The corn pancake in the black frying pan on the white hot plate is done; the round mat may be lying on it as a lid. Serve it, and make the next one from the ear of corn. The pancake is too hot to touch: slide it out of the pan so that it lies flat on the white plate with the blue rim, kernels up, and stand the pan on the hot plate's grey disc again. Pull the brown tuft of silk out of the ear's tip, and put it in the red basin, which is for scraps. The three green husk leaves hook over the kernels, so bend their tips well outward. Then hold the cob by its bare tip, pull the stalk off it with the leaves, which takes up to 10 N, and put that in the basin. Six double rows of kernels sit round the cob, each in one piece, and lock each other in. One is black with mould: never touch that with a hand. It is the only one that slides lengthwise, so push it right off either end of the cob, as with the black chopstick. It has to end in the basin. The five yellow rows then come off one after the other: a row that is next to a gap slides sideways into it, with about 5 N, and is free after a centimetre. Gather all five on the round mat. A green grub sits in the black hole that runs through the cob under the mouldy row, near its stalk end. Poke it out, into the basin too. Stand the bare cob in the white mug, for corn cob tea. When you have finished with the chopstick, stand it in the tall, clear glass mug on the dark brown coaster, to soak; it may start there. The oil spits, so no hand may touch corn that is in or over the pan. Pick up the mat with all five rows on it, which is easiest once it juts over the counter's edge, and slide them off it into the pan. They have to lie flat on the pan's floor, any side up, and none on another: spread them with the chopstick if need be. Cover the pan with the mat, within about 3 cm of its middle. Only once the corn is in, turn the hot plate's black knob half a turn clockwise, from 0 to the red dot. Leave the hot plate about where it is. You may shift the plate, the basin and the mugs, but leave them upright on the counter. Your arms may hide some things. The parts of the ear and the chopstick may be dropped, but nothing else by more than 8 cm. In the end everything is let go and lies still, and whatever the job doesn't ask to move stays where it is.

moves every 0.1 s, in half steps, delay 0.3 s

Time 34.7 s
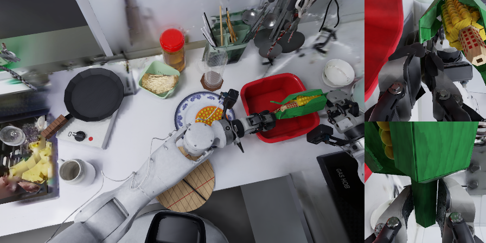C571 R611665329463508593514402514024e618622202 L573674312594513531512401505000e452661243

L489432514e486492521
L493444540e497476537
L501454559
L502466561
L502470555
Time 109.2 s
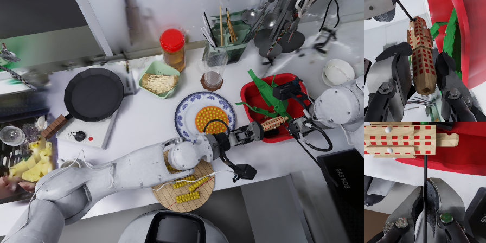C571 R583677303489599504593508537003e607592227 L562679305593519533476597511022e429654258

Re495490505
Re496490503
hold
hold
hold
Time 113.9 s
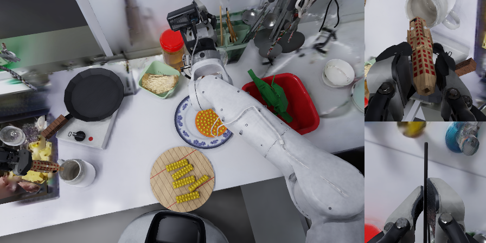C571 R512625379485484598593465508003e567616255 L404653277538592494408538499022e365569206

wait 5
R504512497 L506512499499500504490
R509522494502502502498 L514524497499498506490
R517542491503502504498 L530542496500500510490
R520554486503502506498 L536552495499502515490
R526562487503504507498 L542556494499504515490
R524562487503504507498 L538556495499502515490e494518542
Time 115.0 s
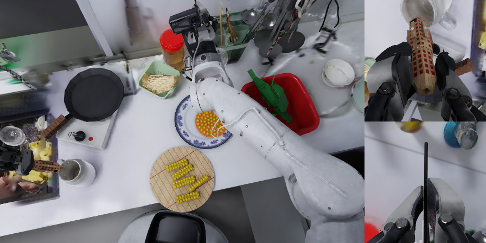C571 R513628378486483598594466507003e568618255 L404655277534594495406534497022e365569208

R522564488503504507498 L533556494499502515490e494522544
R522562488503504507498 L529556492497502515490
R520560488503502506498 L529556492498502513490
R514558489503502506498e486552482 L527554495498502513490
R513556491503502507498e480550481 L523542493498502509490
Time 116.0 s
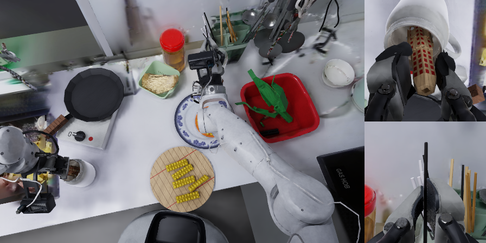C571 R523654372493474596597476500003e564639249 L415679277509599494400509498022e361586224

R496500501 L504502497
R496498499 L504500497
R496498499 L504500497
L504502497
L504502497
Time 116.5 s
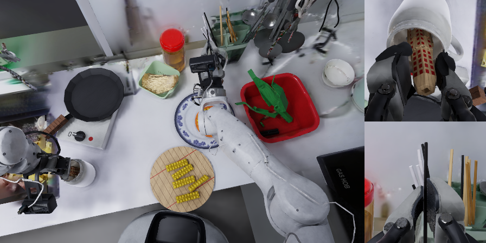C571 R524657372493474596597476500003e563641248 L415679277509599494400509498022e361586224

L504500497
L504500497
L504502497
L504502497
L504500497
L504500497
R498500500500500500528 L504502497
R498500500500500500528 L504502497
R498500500500500500521 L504500497
L504500497
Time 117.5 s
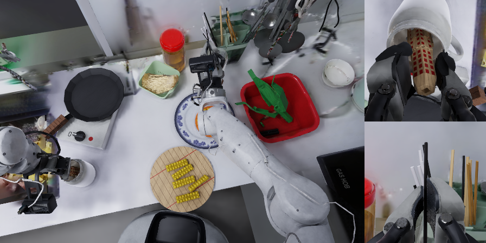C571 R524657372493474596597476500006e563641248 L415679277509599494400509498022e361586224

L504502497
L504502497
L504500497
L504500497
L504502497
R502498487 L504502497
R503494473 L504500497
R503490453 L504500497
R502488438500498502500 L504502497
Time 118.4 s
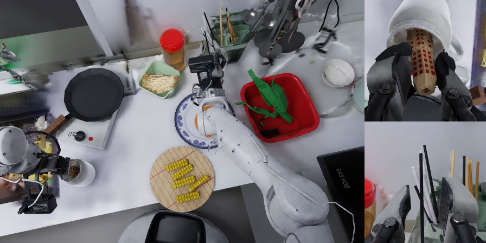C571 R523657372494474596597477500030e564641248 L415679277509599494400509498022e361586224

R502494428498496511500 L504502497
R504504426493494518500 L504500497
R506516407488490533500 L504500497
R509520390486488543500e567550416 L504502497
R511528376483486550500e563560396 L504502497
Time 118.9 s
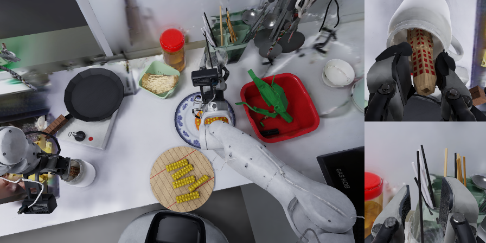C571 R525655358494474596598481501030e577642242 L415679277509599494400509498022e361586224

R512532371482486554500 L504500497
R513530369482486554500 L504500497
R511528367482486552500 L504502497
R509530368481486550500 L504502497
R505534371481486550500e534510383 L504500497
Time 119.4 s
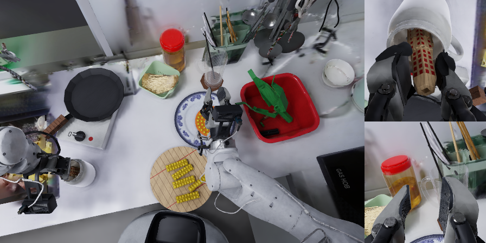C571 R527660330491484598597523512030e593651221 L415679277509599494400509498022e361586224

R498538374481486550500e527506387 L504500497
R494544373481488550500 L504502497
R484550377481488550500 L504502497
R477556380481488549500 L504500497
R469562382481486549500 L504500497
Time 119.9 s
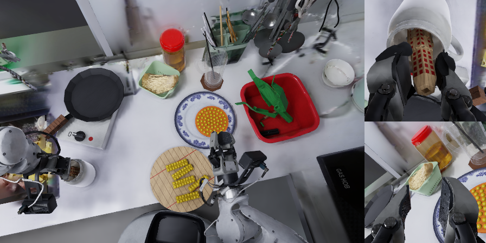C571 R527667298484493598574566517030e602654195 L415679277509599494400509498022e361586224

R463564383481486549500 L504502497
R461566383481486547500e491502441 L504502497
R461566383481486547500e485506442 L504500497
R465566395482488542500 L504500497
R467562404483490538500 L504502497
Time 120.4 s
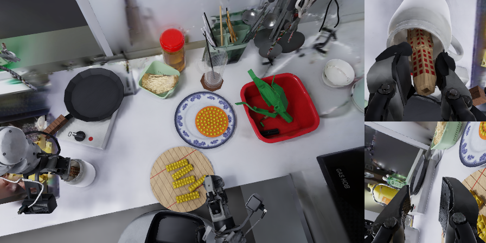C571 R520680269473498596535593512030e604652180 L415679277509599494400509498022e361586224

R474564430489492527500 L504502497
R482570449491494518500 L504500497
R491572475496498509500 L504500497
R496572489 L504502497
R500552498 L504502497
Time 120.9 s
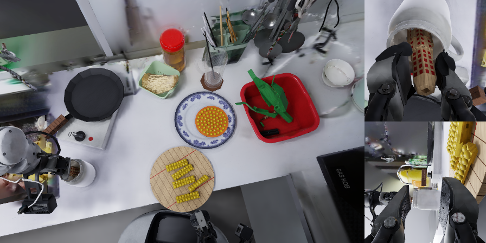C571 R512696247465499594501600502030e600655171 L415679277509599494400509498022e361586224

R500534500e482512491 L504500497
R498514500e490506490 L504500497
R500504498 L504502497
L504502497
L504500497
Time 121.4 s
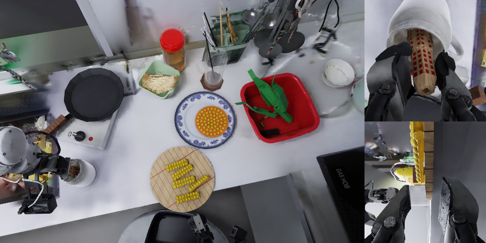C571 R511709245465500593499600500030e595660170 L415679277509599494400509498022e361586224

L504500497
L504502497
L504502497
L504500497
L504500497
L504502497
L504502497
L504500497
L504500497
R496500511 L504502497500500498517
R492500524 L504502497500500498517
R489500537 L502500498498500500515
R488502541
R488502535 L502488500
R492502530 L500476500
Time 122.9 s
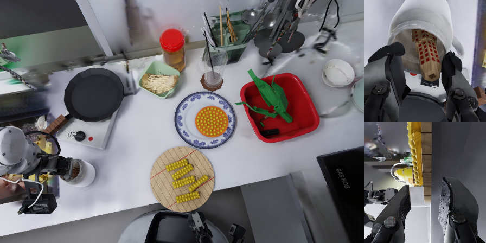C571 R510709247464500593499600500030e593661171 L415679277510599494400510498036e361586224

R497502517 L493456503504502499500
R500500508 L489442504506504499500e518430476
L472436516519508502500
L459438522532514506500
L450442524540518507500
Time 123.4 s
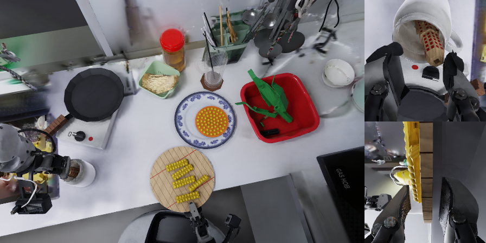C571 R507709254464499593498600500030e591663173 L415673277511599494401511499038e363580221

L444442527544520506500
L451454522538516505500
L460464516529512503500
L477478508518508501500e522480457
L485486505513504502500e517484472
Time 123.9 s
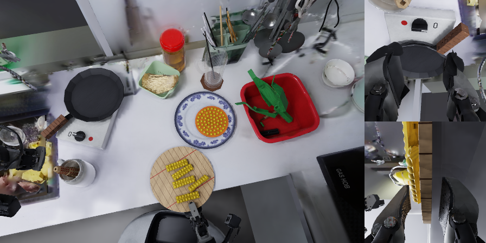C571 R507709254465499594499600500030e591663174 L404657284508597524402504517038e370563204

L494496499
hold
L504502497
L504502497
hold
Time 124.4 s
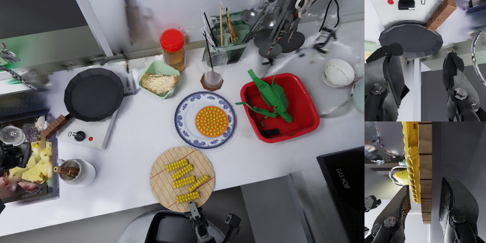C571 R507709254465499594499600500030e591663174 L399653286508593536403500523038e374559194

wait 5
R500500500500500500470
R500500500500500500470
R500500500500500500482
R500500500500500500491
R500500500500500500491
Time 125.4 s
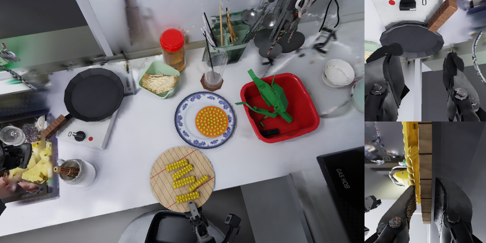C571 R507709254465499594499600500014e592663174 L399653286508593536403500523038e374559194

R500500500500500500491
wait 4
R500488500
R500476500
R502446500
R502424500
R499410504
R498412511
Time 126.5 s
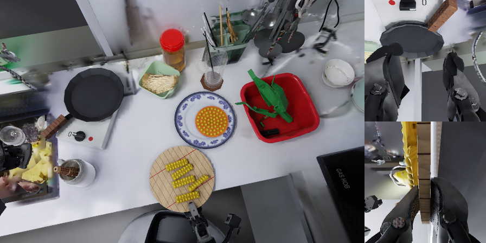C571 R507706254464500593500600500010e593662173 L399653286508593536403500523038e374559194

R489426527502502500491
R481440540e490508500
R467456563504502497491e467530508
R460470579504504497491
R453482593506504497491
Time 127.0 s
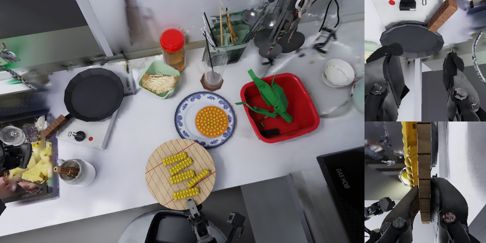C571 R505688257465501593501600499010e597659174 L399653286508593536403500523038e374559194

R450488599505504495491
R448492602505506495491
R446490602505506495491
R446492602503504495491
R448490602503504495491e417528555
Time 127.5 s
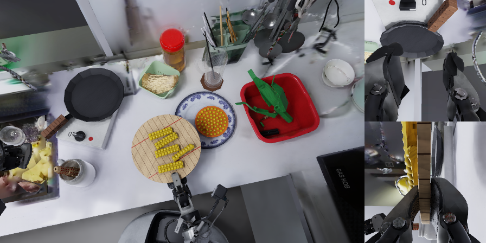C571 R494684278467502594505600500010e584669181 L399653286508593536403500523038e374559194

R448492602505504493491e413520554
R448494602505506495491
R451494603503506495491
R448492602503504493491
R450492599503504493491
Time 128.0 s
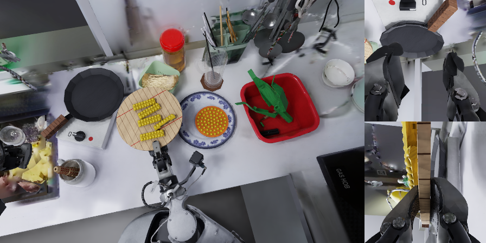C571 R480684302470502595511599502010e564676196 L399653286508593536403500523038e374559194

R451494595503504493491
R458492579503504495491e427476553
R466492566504504497491e437474543
R480496545
R490496531
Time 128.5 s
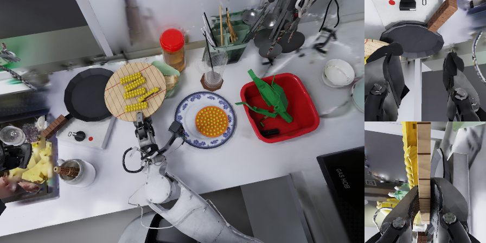C571 R467684326473502596517599503010e545673213 L399653286508593536403500523038e374559194

R497496515
R499494506
R500494502
R500494502
R500496500
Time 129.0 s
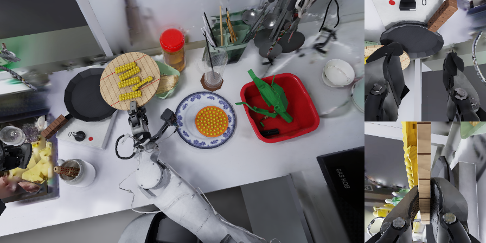C571 R462684334474502597518598503010e537669220 L399653286508593536403500523038e374559194

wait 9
R489502498501500494491
R477504496502500489491
R456508492503500483491
R443508491504500479491
R443506491502498481491
R453504491503498483491
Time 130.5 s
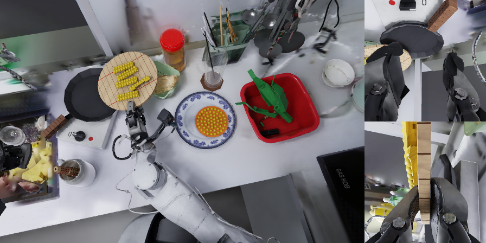C571 R460684333475501597522597505010e534668220 L399653286508593536403500523038e374559194

R473500495503500485491
R485498497502500487491
R496494501502500487491
R498492500502500487491
R500490502504500489491
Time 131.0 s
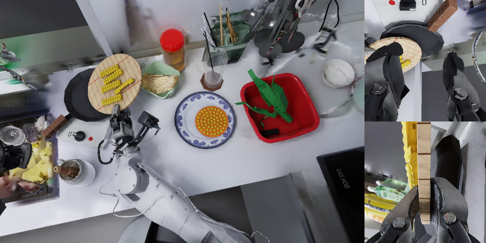C571 R449684331475502597536593507010e527664223 L399653286508593536403500523038e374559194

R502492502502500489491e513494516
R504494501502500489491e515496515
R502492502502498491491
R504496501501500494491
R509498502501500494491
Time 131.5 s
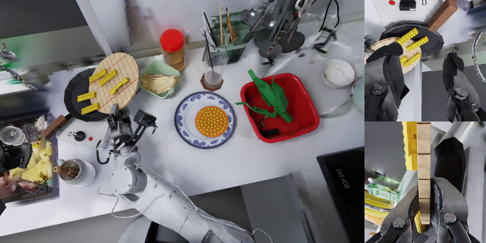C571 R449683331475503597545589508010e528664224 L399653286508593536403500523038e374559194

R515498503501500494491
R524498506501500494491
R530498506501500494491
R532498506501500494491
R532498506501500494491
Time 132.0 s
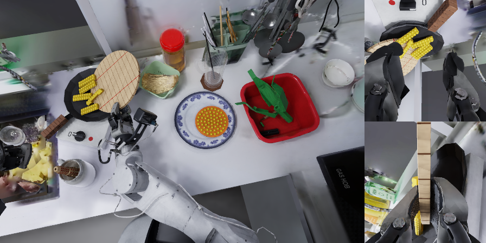C571 R451681332475503597549587509010e531664226 L399653286508593536403500523038e374559194

R532498506501500494491
R530496506501500494491
R528496507501500494491
R526494507501500494491
R528494507501500494491
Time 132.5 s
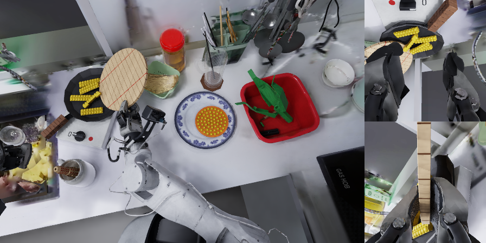C571 R458680333475504597553584510010e538665226 L399653286508593536403500523038e374559194

R528490507501502494491
R528488507
R533484504502500498491
R541482502500498500491
R552486494498496502491
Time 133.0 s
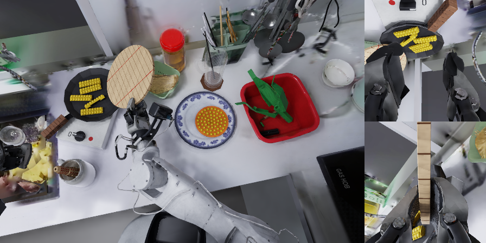C571 R464677334475504597556582511010e544666226 L399653286508593536403500523038e374559194

R557486487497492507491
R546494487497494505491
R533496492499496504491
R513500493
R508504498
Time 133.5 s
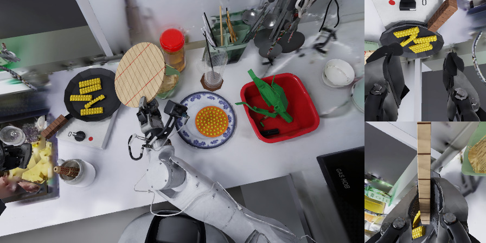C571 R474673332471504596554583513010e555667225 L399653286508593536403500523038e374559194

R502506500
R502506502
R502506502
R502506502
R502504502
R502504502
R502504502
R502504502
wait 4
